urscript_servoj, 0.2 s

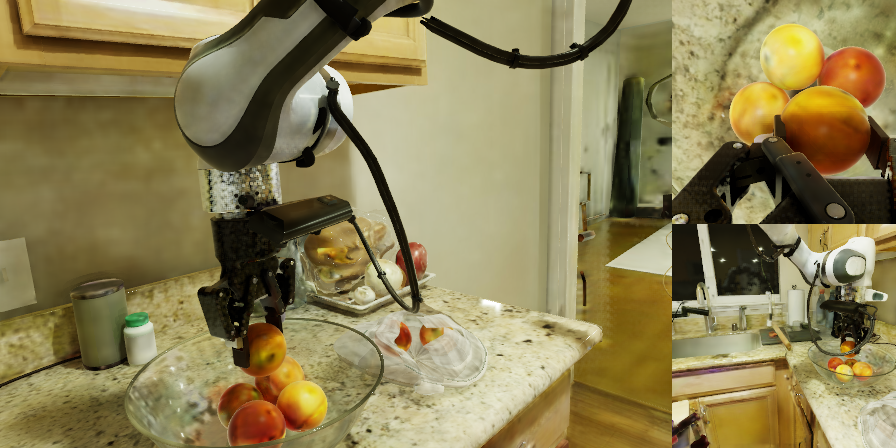R joints 6 28 -5 -94 4 123 -1, 678 14 127, -1 -1 -100, 0 100 -1, 56. Camera 325 393 364, 52 -84 -18, -85 -52 -7
servoj([0.0996, 0.4958, -0.0927, -1.6436, 0.0631, 2.1502, -0.0097])
rq_move(91)

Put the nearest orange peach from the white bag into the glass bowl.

servoj([0.1002, 0.4936, -0.0929, -1.6582, 0.0652, 2.1627, -0.0147])
rq_move(207)
